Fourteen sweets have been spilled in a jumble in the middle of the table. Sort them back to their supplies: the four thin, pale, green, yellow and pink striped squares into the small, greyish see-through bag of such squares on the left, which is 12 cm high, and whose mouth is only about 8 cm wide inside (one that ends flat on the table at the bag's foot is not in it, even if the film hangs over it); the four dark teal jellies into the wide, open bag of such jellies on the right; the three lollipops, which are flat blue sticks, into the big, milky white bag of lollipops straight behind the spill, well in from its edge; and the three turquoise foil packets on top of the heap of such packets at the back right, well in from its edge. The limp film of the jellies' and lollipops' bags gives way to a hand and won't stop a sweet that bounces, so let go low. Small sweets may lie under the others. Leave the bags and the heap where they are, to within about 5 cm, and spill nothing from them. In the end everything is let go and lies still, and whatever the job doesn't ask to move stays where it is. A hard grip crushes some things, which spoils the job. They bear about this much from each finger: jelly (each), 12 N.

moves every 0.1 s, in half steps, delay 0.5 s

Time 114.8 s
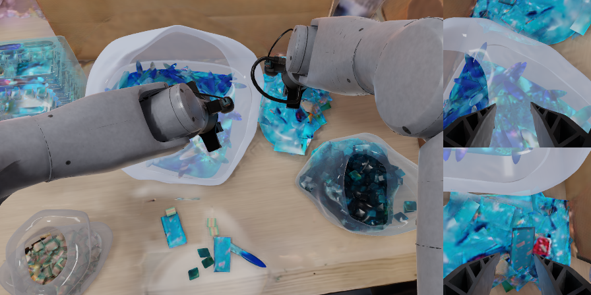C562 R540678383500589545517455588030e552567299 L497679360528580553541540418030e425590283

L503534465479462488500e510514502
L502538456478462492500e510514502
L497538452475464493500e510512502
L495538445474464495500e508512501
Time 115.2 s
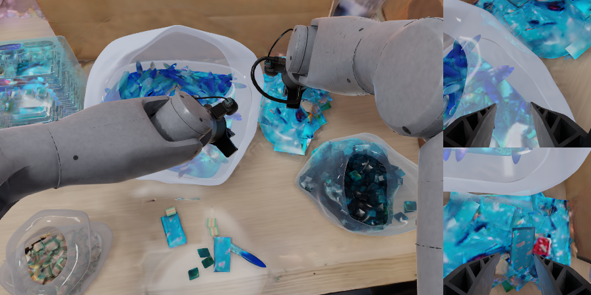C562 R540678383500589545517455588030e552567299 L501683356529581551565522428030e427592284

L488538442475466499500e508512501
L491538433472470500500e508512501
L489536432471470502500e508512501
L490532430473472505500e508512501
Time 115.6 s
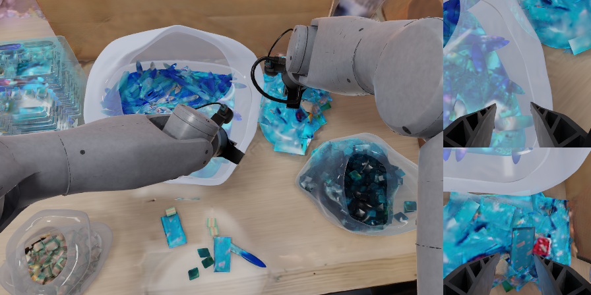C562 R540678383500589545517455588030e552567299 L501690349522587545585506447030e428595284

L492526431473476505500e508512501
L494522431474480505500e506510500
L494518438476482506500e506508500
L497514441479486505500e506508500
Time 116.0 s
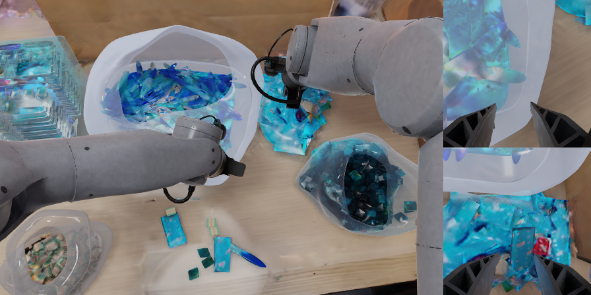C562 R540678383500589545517455588030e552567299 L498697336513594531595497470030e429597284

L496510449483488504500e504506500
L497506458485490505500e504504500
L499504470488494504500e504504500
L502504484493496502500e504504501
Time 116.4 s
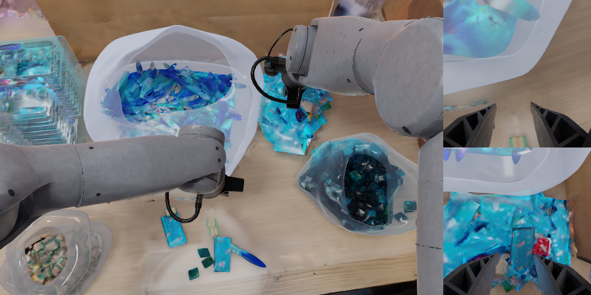C562 R540678383500589545517455588030e552567299 L495702322504599514599497488030e431599284

L502502494e502502501
hold
hold
hold
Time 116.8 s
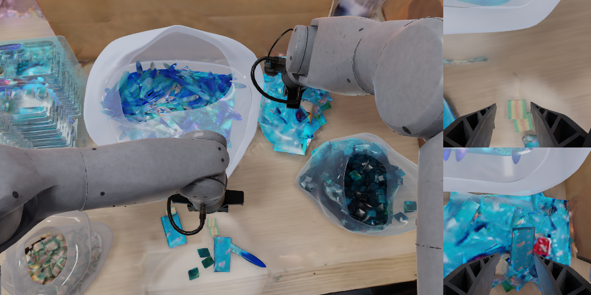C562 R540678383500589545517455588030e552567299 L494704313500600502600500496030e431600284

hold
L501506498
L501510496
L501514496500502500500
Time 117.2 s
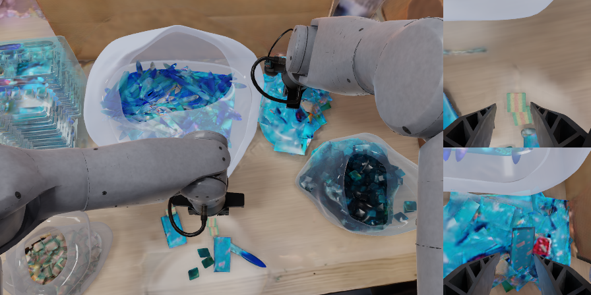C562 R540678383500589545517455588030e552567299 L494704311500600500600500498030e432600284

L501510496
L501510496e496520494
L503512497e497524492
L502516494
L499510497
L500510500
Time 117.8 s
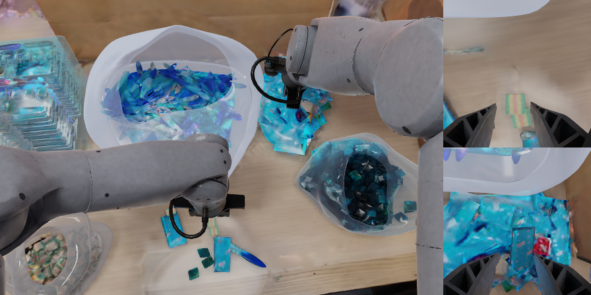C562 R540678383500589545517455588030e552567299 L494706311500600500600500497030e432601284

L500512500
L501516498
L501512498
L501508498
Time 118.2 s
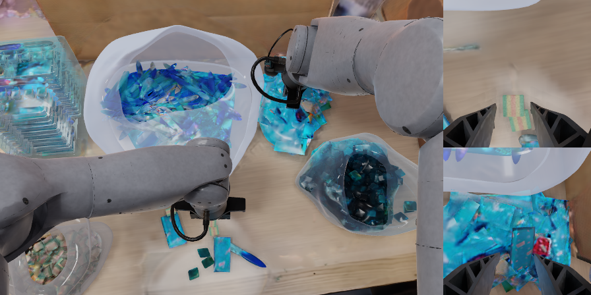C562 R540678383500589545517455588030e552567299 L494708310500600500600500497030e432605283

L500508500
L501508498
L501508498
L500500500
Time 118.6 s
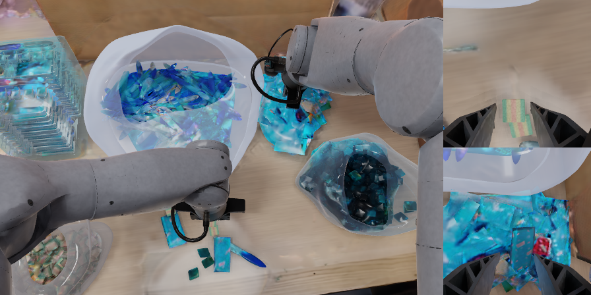C562 R540678383500589545517455588030e552567299 L495710310500600500600500497030e433606283

hold
hold
hold
L500500500500500500494
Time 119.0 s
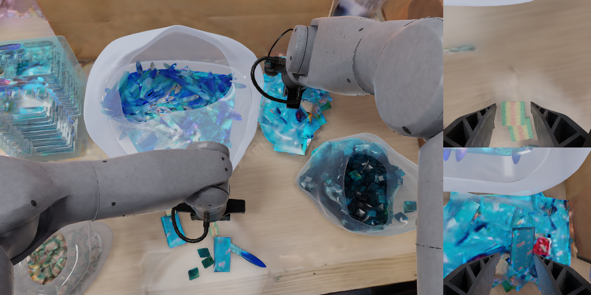C562 R540678383500589545517455588030e552567299 L495711310500600500600500497031e433606283

L500500500500500500494
L500500500500500500487
L500500500500500500487
L500500500500500500491
L500500500500500500494
L500500500500500500494
L500500500500500500494
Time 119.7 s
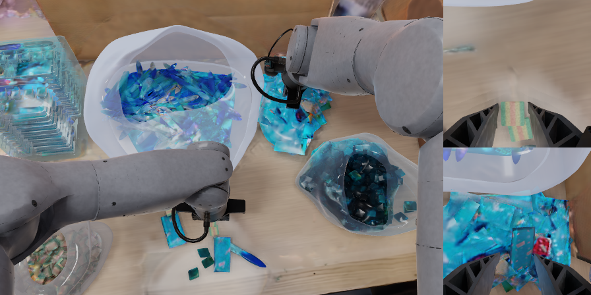C562 R540678383500589545517455588030e552567299 L495711311500600500600500497024e433606283

L498456499500500500504
L494410498
L476388502
L456394496
L467438498e451476483
L488476504e478500490
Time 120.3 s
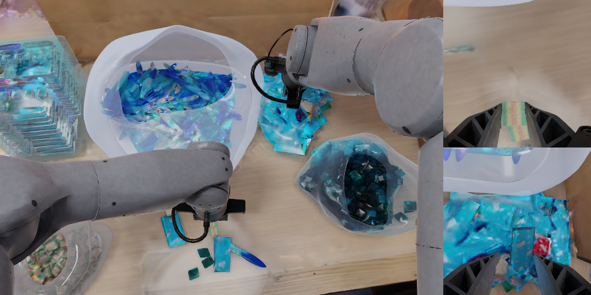C562 R540678383500589545517455588030e552567299 L495710310499600499600501497019e432605283

hold
hold
hold
hold
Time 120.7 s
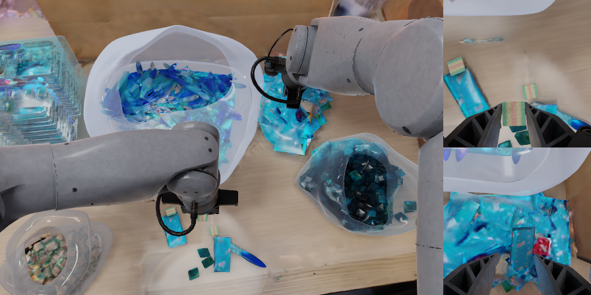C562 R540678383500589545517455588030e552567299 L489692309499600500600501497019e424596282

L486498503e494494498
L455496513504500506500e481478495
L407490525508498514500e466454487
L364482532510498519500e451432477
L328470531509496521500e437416463
L306458516507490520500e429408445
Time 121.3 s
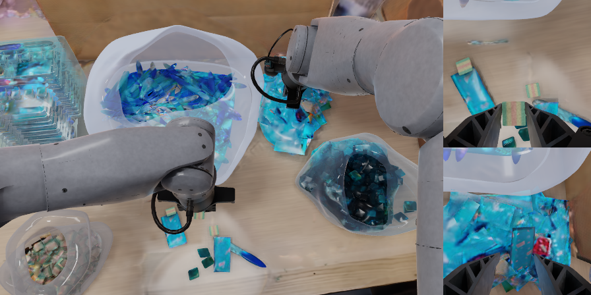C562 R540678383500589545517455588030e552567299 L488690309500600500600500497019e421595281

L298450498506486517500e425406427
L307448474504482512500e426412412
L329450450500478504500e429424398
L363458431500478496500e437440391
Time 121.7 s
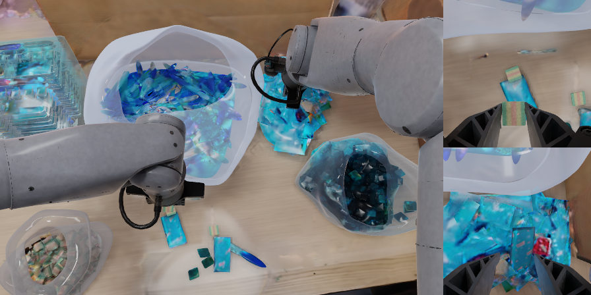C562 R540678383500589545517455588030e552567299 L468688313490599504599510497019e414586277

L404470421498478489500e444460389
L441482418498480482500e452478394
L474490428498482478500e463492407
L499496440498486478500e471502423
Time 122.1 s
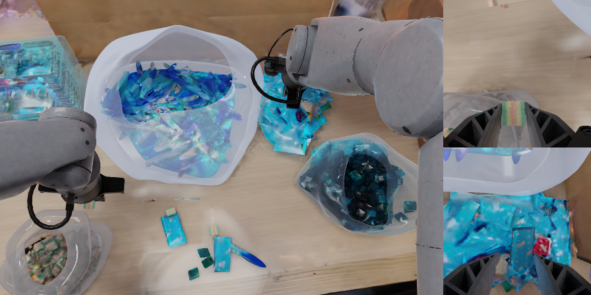C562 R540678383500589545517455588030e552567299 L430679310480598505598519507019e400569263

L512498457501490481500e479508443
L512500475501494487500e488506463
L505500491e495504485
hold
